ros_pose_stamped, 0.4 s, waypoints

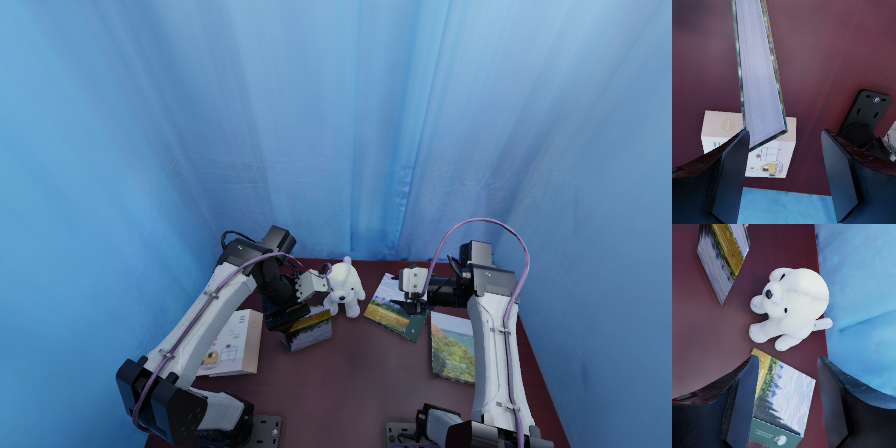R 248 -136 283, 28 88 -39, 88 -7 48, 47. L 204 123 213, 3 -35 -94, -96 -26 7, 59. Camera -115 -22 881, 69 4 -72, 5 -100 -1
right_pose: {position: {x: 0.2480, y: -0.1357, z: 0.2832}, orientation: {x: -0.517, y: -0.655, z: -0.516, w: 0.194}}
right_gripper: {position: 0.0474}
left_pose: {position: {x: 0.2041, y: 0.1230, z: 0.2127}, orientation: {x: 0.786, y: -0.592, z: 0.117, w: 0.132}}
left_gripper: {position: 0.0594}

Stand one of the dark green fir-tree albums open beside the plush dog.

right_pose: {position: {x: 0.2512, y: -0.1386, z: 0.2902}, orientation: {x: -0.519, y: -0.645, z: -0.524, w: 0.200}}
right_gripper: {position: 0.0472}
left_pose: {position: {x: 0.2210, y: 0.1264, z: 0.2175}, orientation: {x: 0.796, y: -0.582, z: 0.134, w: 0.099}}
left_gripper: {position: 0.0604}
